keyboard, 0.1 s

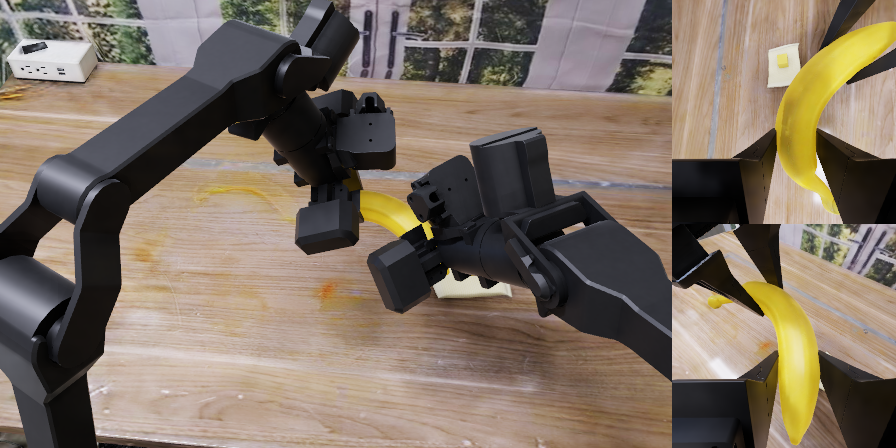R 90 512 433, -41 63 66, 83 -4 56, 29. L 22 509 480, 43 89 16, -2 19 -98, 29. Camera 702, 0 75 66, 100 0 0

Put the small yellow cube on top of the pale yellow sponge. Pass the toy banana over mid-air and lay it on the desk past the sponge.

R> f1 w1 x29 L> z39
